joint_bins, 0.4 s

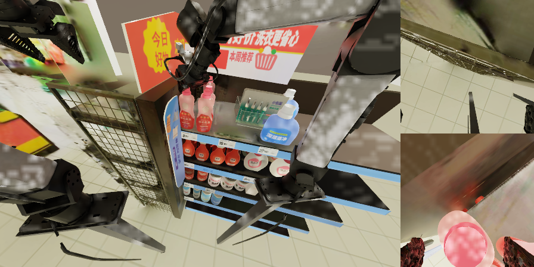R joints 47 102 94 -44 10 12, 343 16 206, 54 31 -78, 51 -86 1, 61. L joints 11 78 99 -85 5 10, 275 354 303, 46 1 -89, 0 -100 -1, 94. Camera -126 27 367, 75 -13 -65, -12 -99 6

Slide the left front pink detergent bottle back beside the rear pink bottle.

128 128 122 133 128 128 167 128 128 128 128 128 128 255
